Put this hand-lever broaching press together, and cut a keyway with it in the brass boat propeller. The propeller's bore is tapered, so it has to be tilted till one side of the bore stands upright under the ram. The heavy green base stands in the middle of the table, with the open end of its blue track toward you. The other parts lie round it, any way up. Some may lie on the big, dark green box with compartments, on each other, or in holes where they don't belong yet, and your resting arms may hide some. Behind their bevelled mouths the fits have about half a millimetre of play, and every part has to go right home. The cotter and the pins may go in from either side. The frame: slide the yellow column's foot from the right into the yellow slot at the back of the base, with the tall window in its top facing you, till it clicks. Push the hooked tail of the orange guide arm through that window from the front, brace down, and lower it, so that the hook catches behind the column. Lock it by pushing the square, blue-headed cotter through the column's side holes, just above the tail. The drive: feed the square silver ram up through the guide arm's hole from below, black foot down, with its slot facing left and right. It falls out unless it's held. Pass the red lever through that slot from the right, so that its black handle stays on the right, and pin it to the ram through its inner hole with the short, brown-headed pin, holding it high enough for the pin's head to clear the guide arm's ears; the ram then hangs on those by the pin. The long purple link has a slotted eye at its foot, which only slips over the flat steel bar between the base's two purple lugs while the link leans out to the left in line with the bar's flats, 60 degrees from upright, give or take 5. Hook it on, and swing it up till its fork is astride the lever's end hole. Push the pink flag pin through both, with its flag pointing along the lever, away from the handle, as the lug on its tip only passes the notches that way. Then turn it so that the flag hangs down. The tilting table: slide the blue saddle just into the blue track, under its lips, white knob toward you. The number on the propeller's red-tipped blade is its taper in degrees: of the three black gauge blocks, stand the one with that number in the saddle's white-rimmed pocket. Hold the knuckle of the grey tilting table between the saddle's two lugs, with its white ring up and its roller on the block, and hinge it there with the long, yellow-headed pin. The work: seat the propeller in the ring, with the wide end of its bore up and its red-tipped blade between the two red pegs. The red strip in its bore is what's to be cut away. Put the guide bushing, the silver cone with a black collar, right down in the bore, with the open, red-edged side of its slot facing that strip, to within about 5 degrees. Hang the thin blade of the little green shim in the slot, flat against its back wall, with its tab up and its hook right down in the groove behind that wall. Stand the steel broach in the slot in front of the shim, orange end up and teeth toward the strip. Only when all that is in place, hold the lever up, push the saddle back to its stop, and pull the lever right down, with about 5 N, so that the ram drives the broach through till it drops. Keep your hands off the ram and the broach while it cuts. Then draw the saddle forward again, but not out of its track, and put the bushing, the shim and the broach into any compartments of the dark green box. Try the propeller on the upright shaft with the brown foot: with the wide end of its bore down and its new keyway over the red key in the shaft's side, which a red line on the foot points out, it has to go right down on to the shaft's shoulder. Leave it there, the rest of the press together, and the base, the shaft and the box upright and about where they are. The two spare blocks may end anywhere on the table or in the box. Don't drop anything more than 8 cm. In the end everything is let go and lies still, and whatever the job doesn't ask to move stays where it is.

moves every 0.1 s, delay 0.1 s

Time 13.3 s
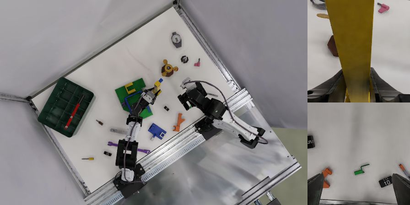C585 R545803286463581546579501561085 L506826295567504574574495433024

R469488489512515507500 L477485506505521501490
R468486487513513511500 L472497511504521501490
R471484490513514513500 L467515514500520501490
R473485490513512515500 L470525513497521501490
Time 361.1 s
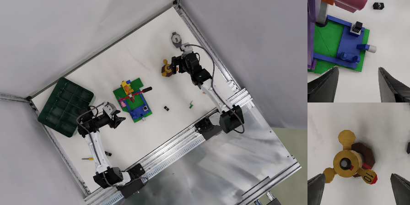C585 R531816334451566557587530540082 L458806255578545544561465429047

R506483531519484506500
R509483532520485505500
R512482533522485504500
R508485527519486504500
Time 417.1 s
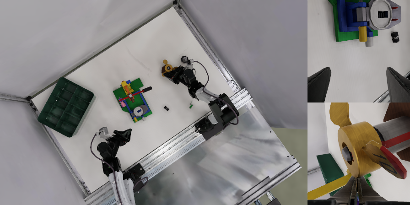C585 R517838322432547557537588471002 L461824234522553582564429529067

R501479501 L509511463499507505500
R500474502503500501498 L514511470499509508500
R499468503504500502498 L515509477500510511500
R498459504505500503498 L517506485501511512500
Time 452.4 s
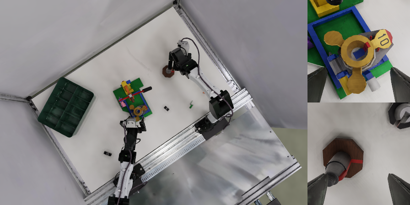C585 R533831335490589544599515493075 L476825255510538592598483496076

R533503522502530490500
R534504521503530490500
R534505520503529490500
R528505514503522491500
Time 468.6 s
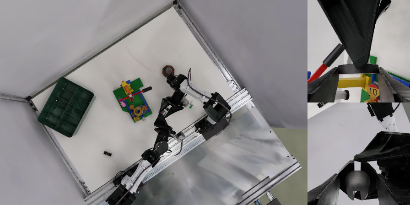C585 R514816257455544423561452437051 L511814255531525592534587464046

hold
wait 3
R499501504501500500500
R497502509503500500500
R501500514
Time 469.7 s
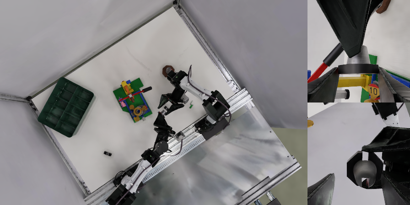C585 R514815262453546425561455435059 L511814256531525592534587465046

R510496505
R513492504497498498500
R516488506496499498500
R514489506496499498500
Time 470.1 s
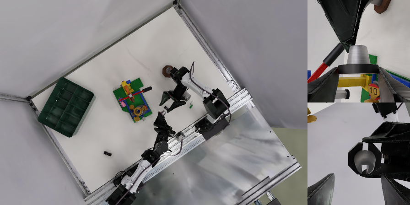C585 R516813265453546425561455435059 L511814256531525592534587465046

R511493504497499498500
R507497498498498498500
R505500497498498498500
R504500498499498498500
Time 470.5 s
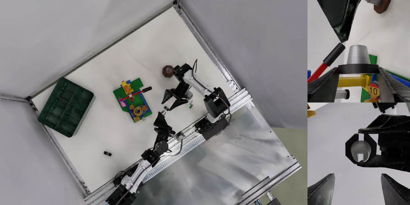C585 R519811267452544424560454435059 L511814256531525592534587465046

R504500498499498498500
R503500499
hold
hold
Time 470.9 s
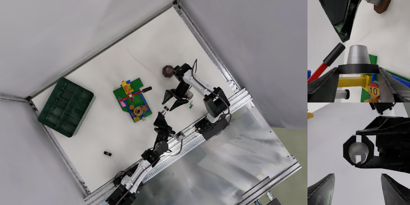C585 R519811267453544424561454436059 L511814256531525592534587465046

hold
hold
R505498500505498503500 L492502502497499505490
R510497500511496508500 L485503504494498509490
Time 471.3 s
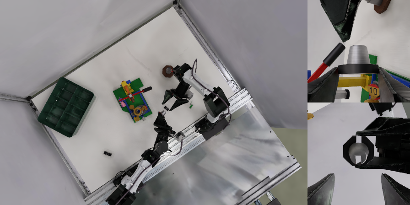C585 R519811267454545423562454436059 L511814256531525592534587465046

R514496500517494512500 L478504504491497514490
R516494500521493516500 L471504503488497517490
R517494499524492517500 L468504498487497518490
R517498500525491518500 L466505494485498519490
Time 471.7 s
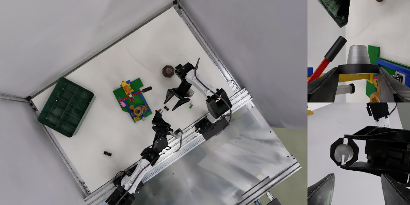C585 R523810268453550427568467434059 L505814258525534591526588460046

R516502500526490517500 L466505491484499519490
R516506502527490517500 L466506489483499519490
R515507503528489517500 L468507488482500519490
R515508504529489517500 L469508488482500519490
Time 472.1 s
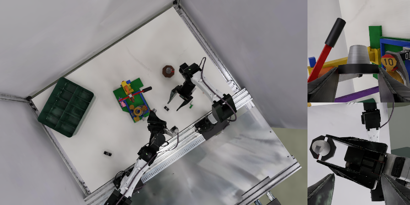C585 R527808269451557434576490435059 L496813257517547587514586451046

R514509506530489516500 L471508490481500519490
R514510507530489516500 L473508491481500519490
R513511508531488515500 L476511494480500519490
R513511509531488515500 L478516496479500519490
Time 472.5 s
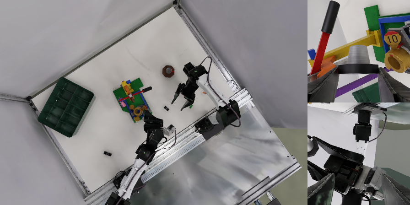C585 R532808270449565443581513443059 L489811257509559580503580441046

R513512511532488514500 L479519496478500520490
R513512512532488513500 L479517496477500519490
R512512514533488512500 L479514495478500519490
R512512516533488511500 L478512495478500519490
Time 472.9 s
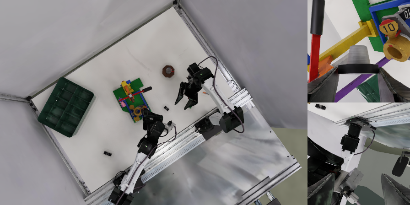C585 R536808272448572454584533457059 L486812259500571570493570429046

R512512518534487511500 L476512492478500519490
R511512519534487510500 L474512491477500519490
R511512521534487509500 L473511489477500519490
R511511522535487508500 L472510488476500519490
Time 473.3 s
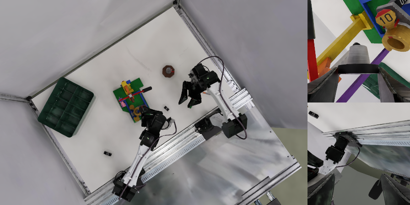C585 R541808274446578467584548475059 L483813261492581558484557419046

R512511524535487507500 L472509486476501519490
R511510525535487506500 L472509485475501519490
R512509526535488505500 L471509483475502519490
R511508528536488504500 L471508482475502518490
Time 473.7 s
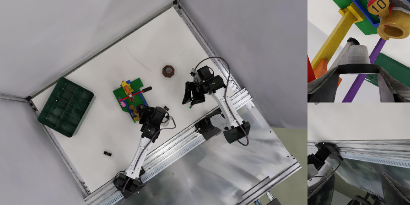C585 R545808277446582481584554497059 L479813262483587546478542412046

R512507529536488503500 L473511480477502516490
R512505531537488502500 L475512480479501515490
R512504533536488501500 L481517481482501513490
R512503534537488499500 L485520484485501511490
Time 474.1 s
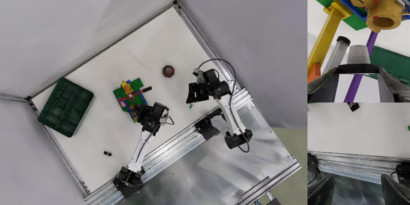C585 R550808280446584496583553519059 L475814262476591533473527407046

R513501535537488498500 L489522486489501509490
R513499536537489497500 L491524487491501508490
R514497537537489496500 L491520487492500507490
R514495537537490495500 L491516487492500507490
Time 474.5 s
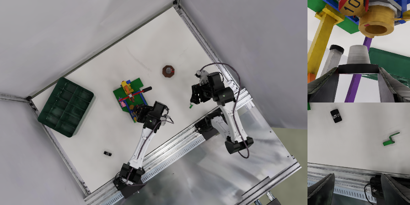C585 R555807283449585513581543540059 L475819261473592529472521406046

R514494537535490494500 L490511489493500507490
R512492536533492494500 L490509488494500506490
R510492535530493495500 L489509488494500506490
R504494531524495497500 L489509487493500507490
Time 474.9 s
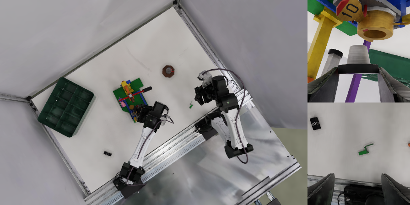C585 R560805286453583528580527554059 L474820261473592528472521406046

R503494530521496498500 L491507488493500506490
R502492530520496498500 L493503491495500505490
R503491530521497498500 L495503492496500503490
R502491530521497498500 L496502494497500502490
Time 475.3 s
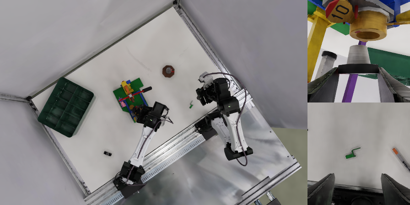C585 R563804288455582535578517560059 L473821260469592526472517406046

R503491529521497498500 L498501496
R501491528519498499500
R499491527517498500500
R497492526515499501500
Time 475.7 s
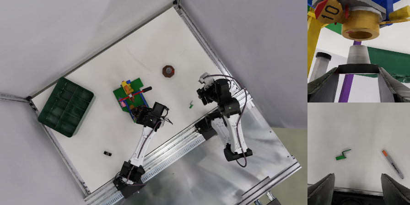C585 R565803289457581540577510563059 L472822258468592523471514405046

R496493525514499502500
R495493525513500502500
R495493524512500502500
R494492523512500503500
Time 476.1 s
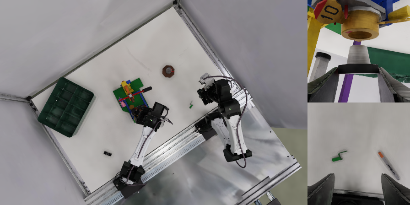C585 R565803290457580542577507564059 L472822258468592523471514405046

R494490521511499503500
R495491518510499503500
R495491515508500502500
R496493511506500502500
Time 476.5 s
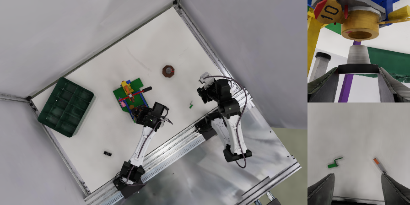C585 R565803293457577546576504564059 L472822258468592523471514405046

R497495507504500502500
R498497503
hold
hold
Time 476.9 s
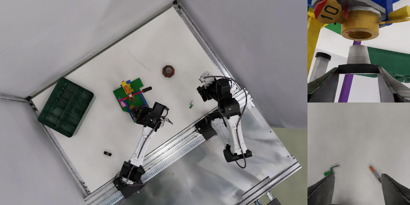C585 R564801296456574550576502565059 L472822258468592523471514405046

R500501498
R500501498
R500501498
R500501498
R500501498
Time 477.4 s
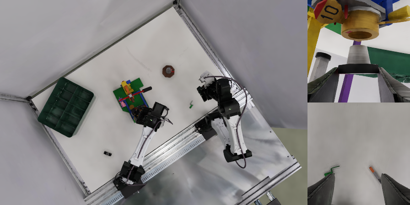C585 R564801296455574550576502565059 L472822258468592523471514405046

R500501498
R500501498
R501501498
R501501498
R501501498
R500501498
hold
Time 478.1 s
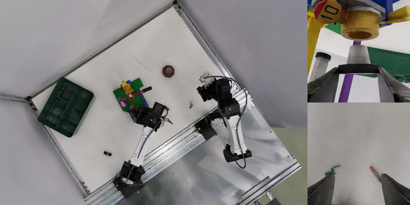C585 R564801295455574550576503565059 L472822258468592523471514405046

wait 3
L501502500
L501505501499501500490
L501508500
L501510500
L502513500
L502515500
L501516499
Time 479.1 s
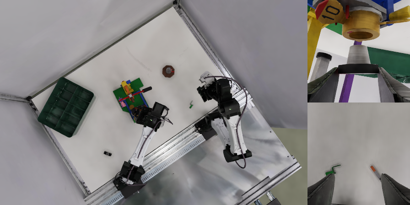C585 R564801295455574550576503565059 L472822258468592524471514405046

L500515498
L500513498
L501512498
L500512498
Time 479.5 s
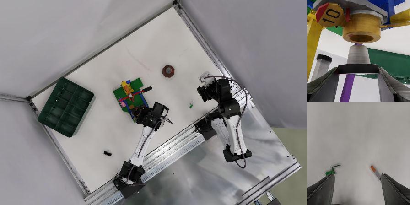C585 R564801295455574550576503565059 L472823259468592524471515405046

L500512498
L500510498
L501506499
L501502500
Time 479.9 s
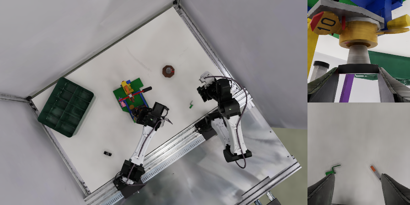C585 R564801295455574550576503565059 L472826258468592522471513405046

hold
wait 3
L501500498
L502501498499500499490
L503503498
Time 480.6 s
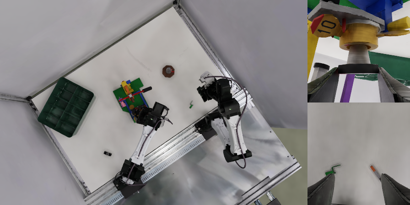C585 R564801295455574550576503565059 L472826258468592522471513405046

L504504500
L504507500
L504509501
L503509501
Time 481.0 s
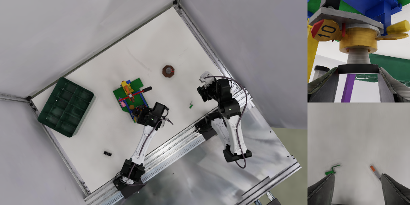C585 R564801295455574550576503565059 L473827258468592522470512405046

L502508501
L502508501
L502508501
L502509501
